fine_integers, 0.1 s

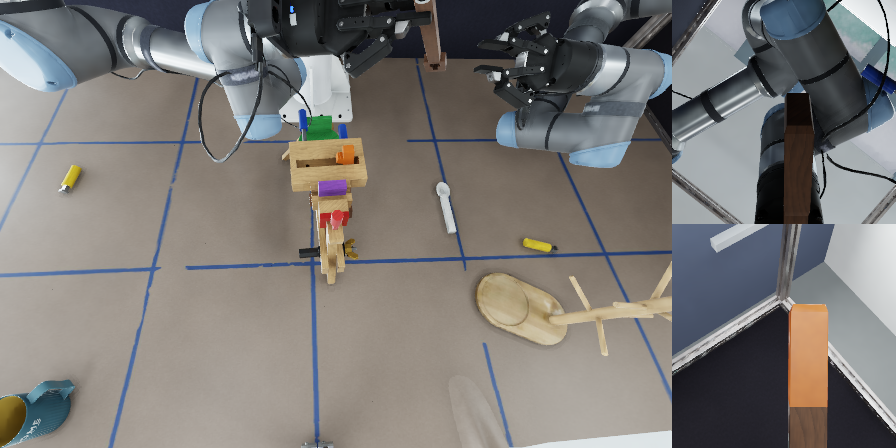R 461 131 519, 32 90 30, 78 -7 -62, 15. L 399 279 421, -1 -99 11, 78 -8 -62, 33. Camera 807 5 703, -41 7 -91, 6 100 5
46057,13064,51861,-12922,-3497,-10350,1481,39931,27934,42106,7787,15751,-17652,3250

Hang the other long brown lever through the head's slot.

45222,13759,52537,-12925,-3612,-10195,13,39943,27923,42106,7797,15732,-17667,3245
